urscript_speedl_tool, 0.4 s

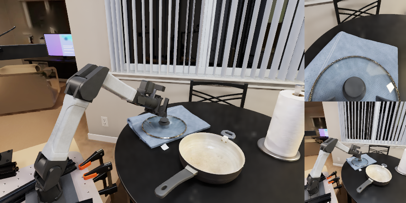R 40 443 846, 56 49 67, 77 0 -64, 74. Camera 563, 0 40 92, 100 1 0

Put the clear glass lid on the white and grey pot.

speedl(in_tool([-0.004, -0.001, -0.001, -0.01, -0.01, 0.00]), a=5)
rq_move(0)
